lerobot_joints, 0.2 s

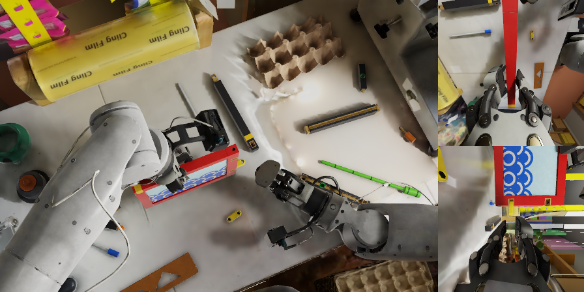R joints 21 -12 -61 -126 -122 39 21, 400 -175 85, 79 61 1, 0 -1 100, 18. L joints 135 78 -151 -75 -33 -39 -63, 436 -19 200, 0 -26 -97, -100 1 0, 19. Camera 200 2 1063, 28 -12 -95, -39 -92 0
{"right_j1.pos": 20.9, "right_j2.pos": -12.0, "right_j3.pos": -60.6, "right_j4.pos": -125.8, "right_j5.pos": -121.8, "right_j6.pos": 38.8, "right_j7.pos": 20.7, "right_grip.pos": 15, "left_j1.pos": 134.6, "left_j2.pos": 78.2, "left_j3.pos": -151.2, "left_j4.pos": -75.4, "left_j5.pos": -33.0, "left_j6.pos": -39.4, "left_j7.pos": -63.4, "left_grip.pos": 16}

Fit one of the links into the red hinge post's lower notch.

{"right_j1.pos": 20.9, "right_j2.pos": -9.8, "right_j3.pos": -60.8, "right_j4.pos": -126.5, "right_j5.pos": -122.7, "right_j6.pos": 38.5, "right_j7.pos": 19.8, "right_grip.pos": 15, "left_j1.pos": 134.6, "left_j2.pos": 78.2, "left_j3.pos": -151.2, "left_j4.pos": -75.4, "left_j5.pos": -33.0, "left_j6.pos": -39.4, "left_j7.pos": -63.4, "left_grip.pos": 4}
